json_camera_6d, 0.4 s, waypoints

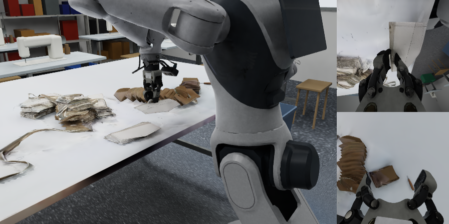R 129 -305 1534, -70 44 56, 44 -34 83, 121. L -53 -47 1131, 5 96 29, 67 18 -72, 8. Camera 451, 0 -93 -35
{"right": {"position": [0.129, -0.305, 1.534], "rotation": [-0.557, -0.829, -0.045, 0.441, -0.341, 0.831], "gripper": 0.121}, "left": {"position": [-0.053, -0.047, 1.131], "rotation": [0.738, -0.235, 0.633, 0.673, 0.180, -0.718], "gripper": 0.008}}

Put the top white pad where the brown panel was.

{"right": {"position": [0.129, -0.305, 1.534], "rotation": [-0.557, -0.829, -0.045, 0.441, -0.341, 0.831], "gripper": 0.121}, "left": {"position": [0.038, -0.062, 1.205], "rotation": [0.751, -0.237, 0.617, 0.658, 0.184, -0.730], "gripper": 0.000}}
